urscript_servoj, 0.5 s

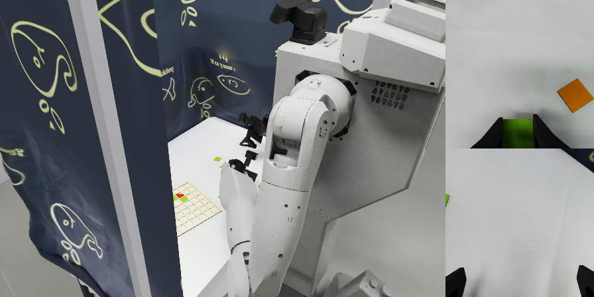R joints 25 -10 -2 128 32 -47 27, 440 -258 93, 77 -2 -63, 30 -86 40, 89. L joints -8 30 -41 -123 -20 40 47, 298 -60 38, 16 -67 -73, -99 -13 -9, 24. Camera -275 892 949, 48 -67 -56, -81 -59 0
servoj([0.4448, -0.1763, -0.0265, 2.2419, 0.5528, -0.8134, 0.4678]) # right
rq_move(2) # right
servoj([-0.1314, 0.5304, -0.7195, -2.1431, -0.3532, 0.6992, 0.8138]) # left
rq_move(187) # left

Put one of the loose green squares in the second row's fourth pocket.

servoj([0.4437, -0.1744, -0.0214, 2.2421, 0.5556, -0.8158, 0.4655]) # right
servoj([-0.5052, 0.4357, -0.3319, -2.2346, -0.2047, 0.6341, 0.5190]) # left
rq_move(215) # left
